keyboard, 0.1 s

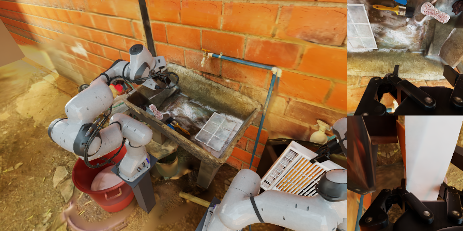R 771 939 530, -35 94 3, -65 -22 -73, 65. L -67 734 940, 30 86 40, -82 2 57, 88. Camera 1144, 0 74 67, 100 0 0

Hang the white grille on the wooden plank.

R> f3 x40
